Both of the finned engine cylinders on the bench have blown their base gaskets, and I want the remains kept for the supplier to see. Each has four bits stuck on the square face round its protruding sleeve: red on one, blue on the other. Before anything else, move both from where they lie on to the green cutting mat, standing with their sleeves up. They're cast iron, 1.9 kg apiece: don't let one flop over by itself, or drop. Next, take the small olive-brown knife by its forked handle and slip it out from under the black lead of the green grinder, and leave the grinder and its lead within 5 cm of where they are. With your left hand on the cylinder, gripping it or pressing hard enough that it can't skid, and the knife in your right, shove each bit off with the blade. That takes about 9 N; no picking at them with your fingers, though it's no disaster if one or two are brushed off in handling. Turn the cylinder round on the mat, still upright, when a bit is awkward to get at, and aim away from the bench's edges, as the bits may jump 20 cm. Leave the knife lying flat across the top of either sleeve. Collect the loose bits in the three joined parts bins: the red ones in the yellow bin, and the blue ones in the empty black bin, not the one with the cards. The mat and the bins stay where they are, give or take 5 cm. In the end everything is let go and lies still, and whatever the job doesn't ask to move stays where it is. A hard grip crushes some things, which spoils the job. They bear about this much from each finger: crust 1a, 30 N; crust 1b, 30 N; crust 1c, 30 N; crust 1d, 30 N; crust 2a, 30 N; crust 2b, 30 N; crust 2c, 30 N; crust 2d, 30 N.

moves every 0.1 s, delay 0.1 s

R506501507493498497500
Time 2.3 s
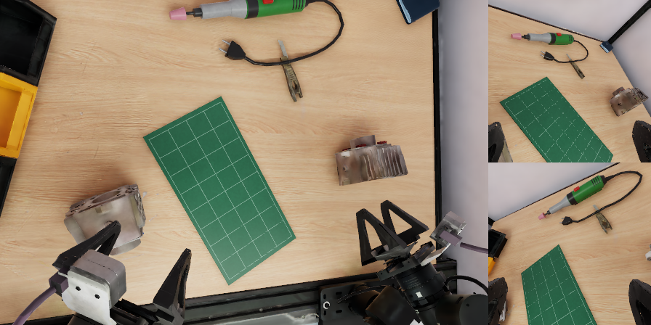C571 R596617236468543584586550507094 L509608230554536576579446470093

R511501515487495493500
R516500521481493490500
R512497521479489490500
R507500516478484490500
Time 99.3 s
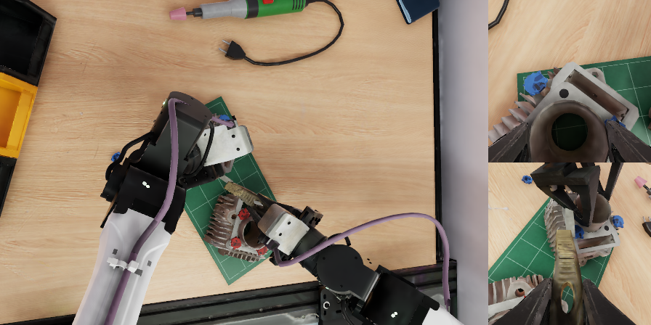C571 R554640237448565556552472581023 L539650261563574523536499407054

R504507493
R502503496
hold
hold
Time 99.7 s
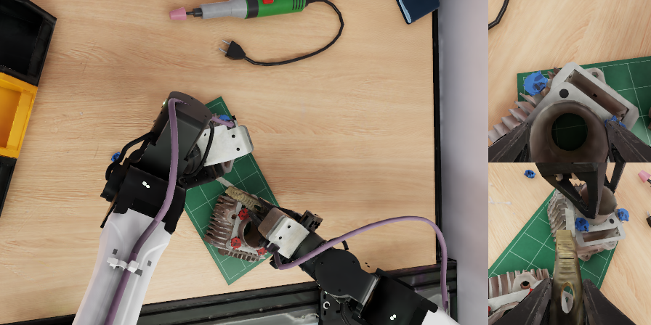C571 R554641235449566555553473581023 L539650261563574523536499407054

R501502499
R501502499
hold
hold
hold
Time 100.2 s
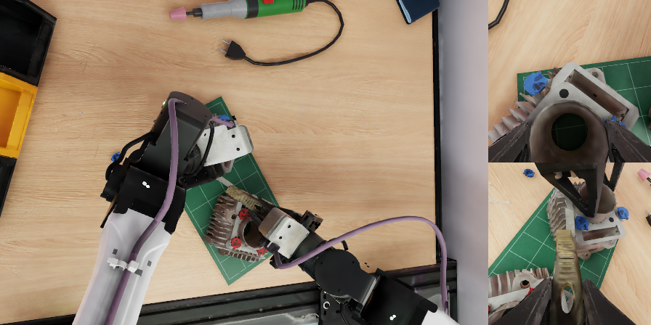C571 R555641235449566555553473581023 L539650261563574523536499407054

hold
R506498505498496499490
R513496511496493499490
R518494515494489500490
R519491518494487500490
R518487518492481501490
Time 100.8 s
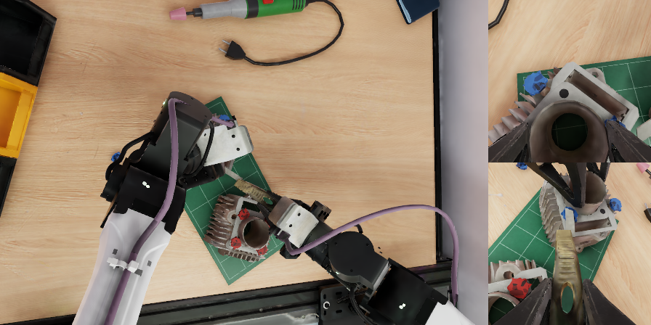C571 R562642240450569552552477582023 L539650261563574523536499407054

R518482519491476502490
R515484516492476502490
R515490515490474502490
R515494511488471501490
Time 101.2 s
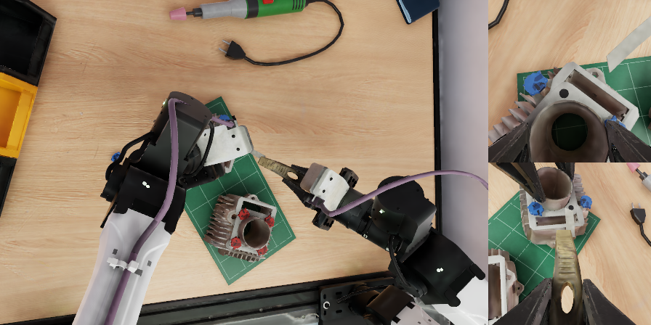C571 R570637250443571541542483589023 L539650261563574523536499407054

R512494508488474502490
R507493509490477503490
R498495503490478504490
R493496505490478504490
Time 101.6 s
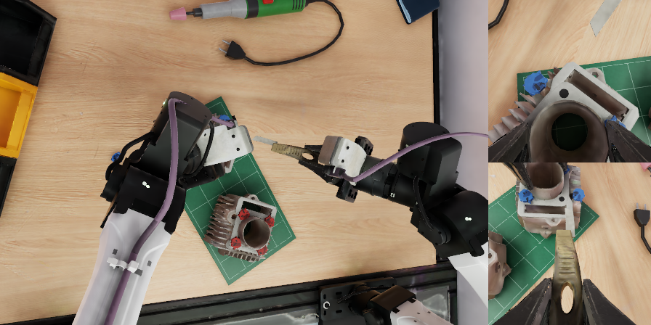C571 R574635257438575524526491596023 L539650261563575523536499407054

R495496509490480505490
R496496512490482504490
R494496511489483505490
R491495512489483505490
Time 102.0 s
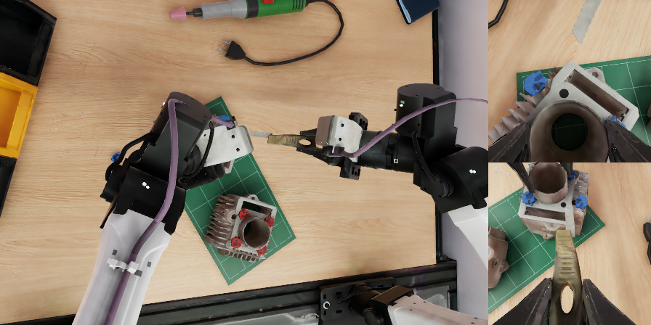C571 R572635265436576510512497599023 L539650261563575523536498407054

R491496511488483505490
R493496508488485505490
R495497504488487505490
R497497500488488505490
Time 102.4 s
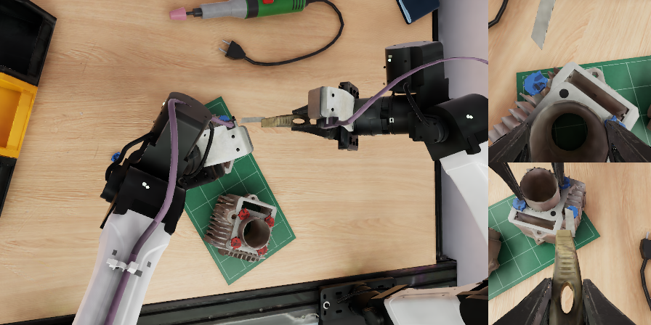C571 R569635272436577498499502600023 L539650261563575523536498407054

R497496501488489506490
R496495502488489506490
R496496502488490506490
R494506501487490506490
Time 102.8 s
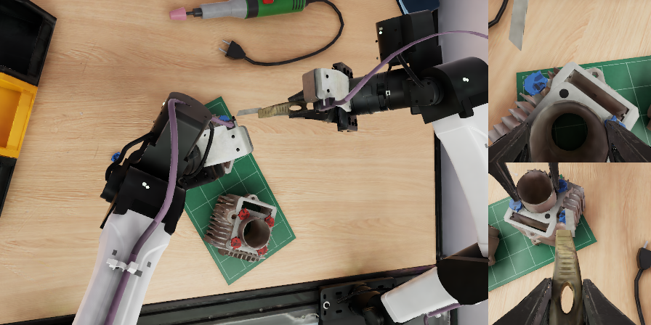C571 R567634278437577490490505599023 L539650261563575523536498407054

R492515499487490506490
R494515494487492505490
R491516488489495505490
R488510484491497506490
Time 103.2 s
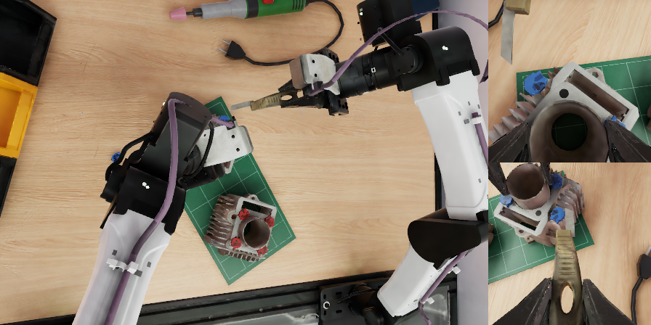C571 R566641281438576481484511598023 L539650261563575523536498407054

R486507485493498506490
R486500489496498507490
R484494492497499507490
R486495492497499506490
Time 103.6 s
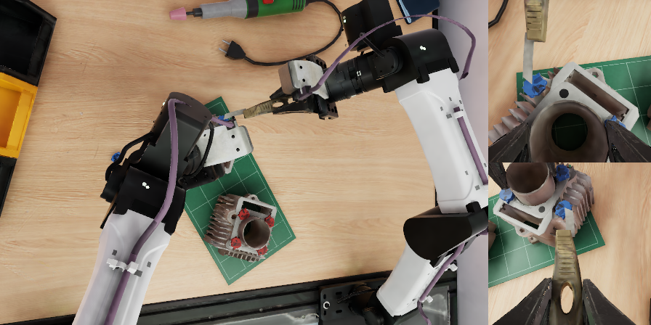C571 R564645279437575478482514597023 L539650261563575523536498407054

R487496492497500504490
R488497491496500504490
R489498491496500503490
R489499491496500503490
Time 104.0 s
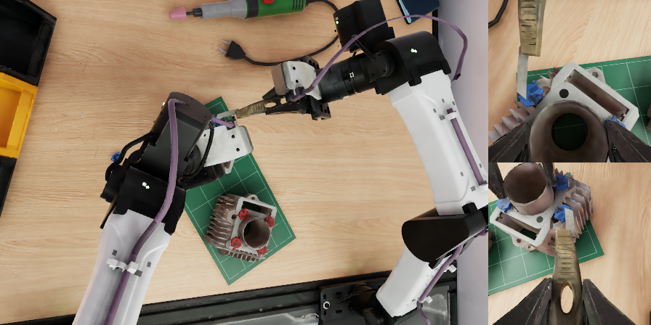C571 R560646278436574478481513597023 L539650261563575523536498407054

R492497492496500502490
R495496492496501502490
R498495492496501502490
R500494493496501502490
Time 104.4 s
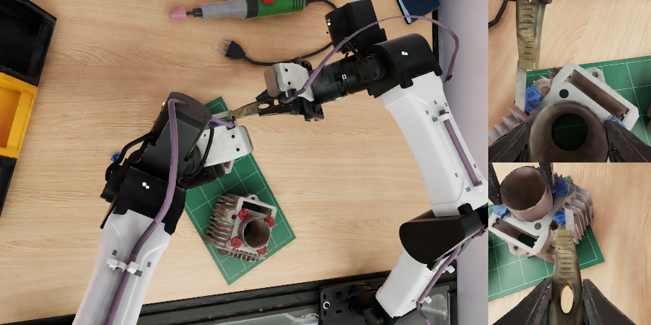C571 R558647278436573478481513597023 L539650261563575523536498407054

R500494493496500502490
R500493493496500502490
R500494493496500502490
R500494493496500502490
